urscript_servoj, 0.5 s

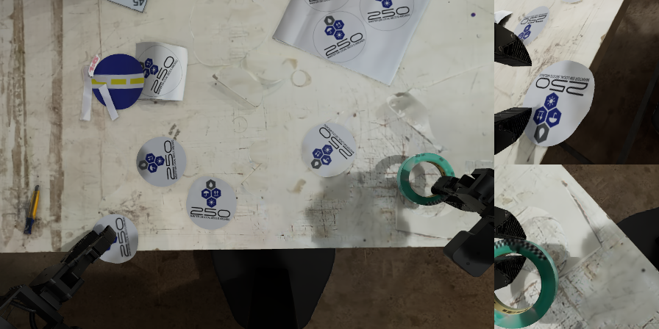R joints -29 -98 52 -134 17 -8 65, 261 -346 65, 0 0 -100, 64 76 0, 19. L joints 67 19 60 -140 -93 -60 -2, 163 388 44, 56 -21 -80, -29 86 -42, 51. Camera 298 8 705, 3 7 -100, 0 -100 -7
servoj([-0.5057, -1.7078, 0.9039, -2.3311, 0.3035, -0.1318, 1.1336]) # right
rq_move(208) # right
servoj([1.1698, 0.3280, 1.0479, -2.4380, -1.6199, -1.0443, -0.0368]) # left
rq_move(130) # left

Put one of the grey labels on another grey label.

rq_move(255) # right
servoj([1.2695, 0.2531, 1.0033, -1.9810, -1.4215, -1.0356, 0.4444]) # left
rq_move(177) # left
